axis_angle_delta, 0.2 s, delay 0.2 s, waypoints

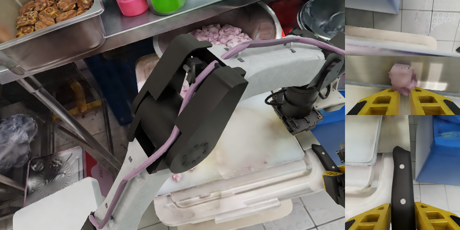R 312 -135 15, 55 47 -70, 65 -76 0, 23. L 396 -30 26, 10 -9 -99, -73 -69 -1, 9. Camera 51 26 561, 43 35 -83, 41 -90 -17

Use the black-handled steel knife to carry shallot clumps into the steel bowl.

right position: 0.0 0.0 0.1; rotation: 0.65 0.01 0.76 0.5; gripper: 0.0
left position: 0.4 0.3 1.3; rotation: -0.34 -0.86 0.37 0.3; gripper: 0.9
